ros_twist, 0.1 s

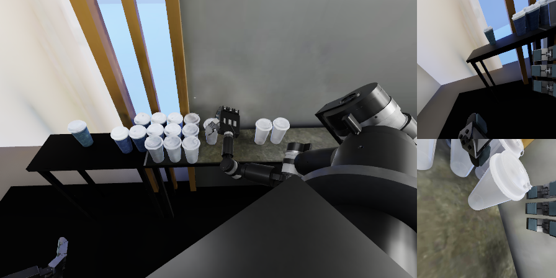R 665 -491 133, 36 20 -91, -26 96 11, 100, tips -111 -45 142, -149 -159 135, -124 -181 135, -98 -199 127. L 480 412 94, 89 31 -34, 32 -95 -3, 114, tips -112 41 144, -162 176 129, -136 197 130, -109 215 121. Base. Head -34 47. Camera 29 -37 880, 57 -38 -73, -55 -83 0

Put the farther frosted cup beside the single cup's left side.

right_twist: {linear: {x: 0.000, y: 0.000, z: 0.000}, angular: {x: 0.00, y: 0.00, z: 0.00}}
right_gripper: {position: 0.092}
right_thumb: {thumb_x: -0.001, thumb_y: -0.022, thumb_z: -0.009}
right_index: {index_x: 0.050, index_y: 0.057, index_z: 0.013}
right_middle: {middle_x: 0.048, middle_y: 0.058, middle_z: 0.014}
right_ring: {ring_x: 0.044, ring_y: 0.057, ring_z: 0.014}
left_twist: {linear: {x: 0.000, y: 0.000, z: 0.000}, angular: {x: 0.00, y: 0.00, z: 0.00}}
left_gripper: {position: 0.114}
left_thumb: {thumb_x: 0.000, thumb_y: 0.000, thumb_z: 0.000}
left_index: {index_x: 0.000, index_y: 0.000, index_z: 0.000}
left_middle: {middle_x: 0.000, middle_y: 0.000, middle_z: 0.000}
left_ring: {ring_x: 0.000, ring_y: 0.000, ring_z: 0.000}
cmd_vel: {linear: {x: 0.000, y: 0.000}, angular: {z: 0.00}}
head: {pan: 0.00, tilt: 0.00}
